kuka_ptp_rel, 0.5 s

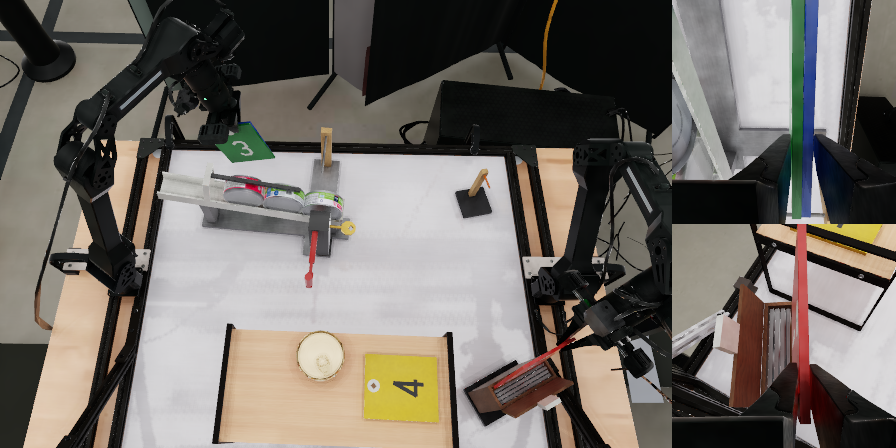R joints 92 47 61 -79 33 59, -154 -372 259, -37 54 -76, 88 47 -10, 5. L joints 55 108 107 -83 11 -122, 286 218 215, -2 -23 -97, 100 -6 -1, 10. Camera -303 12 1066, 40 -1 -92, 2 -100 1

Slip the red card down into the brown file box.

R: PTP_REL {A1 -4.57, A2 3.74, A3 1.69, A4 0.70, A5 -3.53, A6 -4.20}
R: GRIP(0.0)
L: GRIP(0.0)
